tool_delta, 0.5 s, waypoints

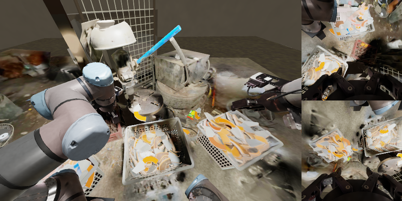R 388 329 281, 3 87 49, -100 0 7, 87. L -232 423 337, -24 94 25, -58 -35 73, 88. Camera 1016, -2 69 72, 100 3 0

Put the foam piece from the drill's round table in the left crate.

L451445517486525566500
